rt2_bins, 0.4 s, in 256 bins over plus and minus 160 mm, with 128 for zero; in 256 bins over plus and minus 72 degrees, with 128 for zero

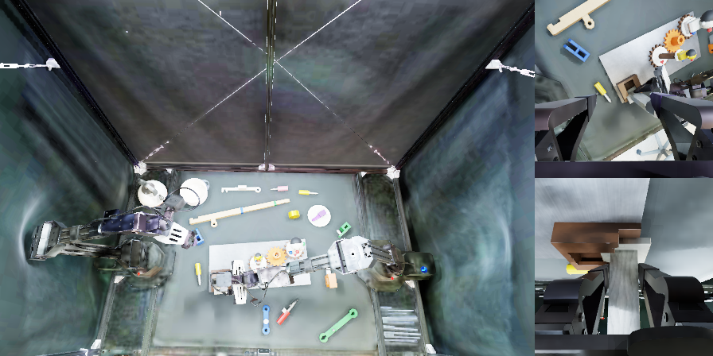R -92 161 51, -7 72 -69, -100 -10 0, 28. L 23 264 275, 6 -38 -92, -32 -88 34, 60. Camera -232 12 1256, 45 -1 -90, 1 -100 2

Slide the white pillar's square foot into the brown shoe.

0 135 129 128 128 128 128 255 128 128 128 128 128 128 0
